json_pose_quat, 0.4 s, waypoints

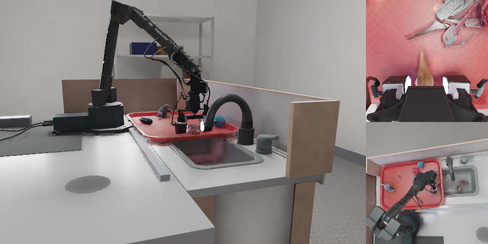R 243 -162 27, 1 1 -100, 99 11 1, 48. Camera -30 -948 221, 28 94 -20, 96 -29 1
{"arm": {"position": [0.243, -0.162, 0.027], "rotation": [0.001, 0.666, 0.746, 0.005], "gripper": 0.048}}

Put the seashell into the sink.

{"arm": {"position": [0.241, -0.160, 0.022], "rotation": [-0.001, 0.666, 0.746, 0.002], "gripper": 0.000}}
